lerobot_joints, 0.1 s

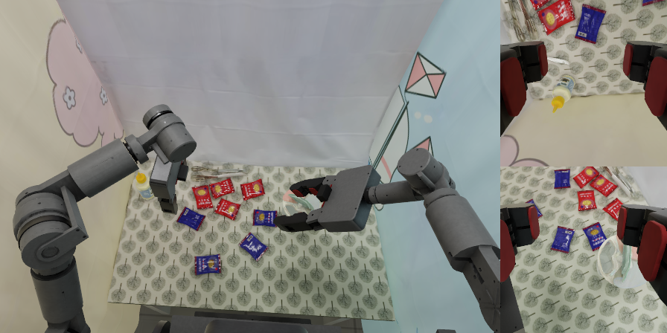R joints 58 92 91 79 -136 -62 97, 441 -90 303, 19 59 -78, 91 -40 -8, 106. L joints -59 96 -143 65 29 94 45, 485 280 267, 7 12 -99, -99 13 -6, 106. Camera 37 11 1261, 49 3 -87, 6 -100 0
{"right_j1.pos": 57.8, "right_j2.pos": 92.0, "right_j3.pos": 90.8, "right_j4.pos": 79.1, "right_j5.pos": -136.3, "right_j6.pos": -61.7, "right_j7.pos": 97.4, "right_grip.pos": 100, "left_j1.pos": -59.3, "left_j2.pos": 95.6, "left_j3.pos": -143.2, "left_j4.pos": 64.8, "left_j5.pos": 29.1, "left_j6.pos": 93.7, "left_j7.pos": 45.2, "left_grip.pos": 100}

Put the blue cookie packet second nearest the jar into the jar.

{"right_j1.pos": 58.3, "right_j2.pos": 92.1, "right_j3.pos": 91.3, "right_j4.pos": 82.5, "right_j5.pos": -133.2, "right_j6.pos": -58.8, "right_j7.pos": 98.4, "right_grip.pos": 100, "left_j1.pos": -59.3, "left_j2.pos": 95.6, "left_j3.pos": -143.2, "left_j4.pos": 64.8, "left_j5.pos": 29.1, "left_j6.pos": 93.7, "left_j7.pos": 45.2, "left_grip.pos": 100}
